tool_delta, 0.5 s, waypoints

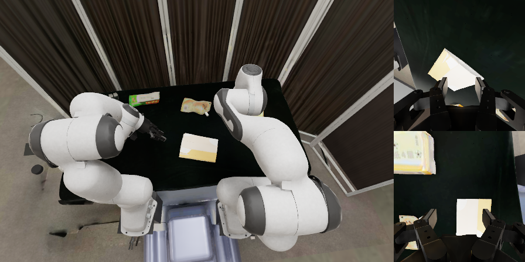R 193 865 534, -1 100 1, -16 1 -99, 70. L -183 1027 518, 65 75 -9, -35 41 85, 43. Camera 1151, 1 88 47, 100 -1 0

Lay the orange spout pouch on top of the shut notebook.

R453438540499501530484 L552541411481527485522
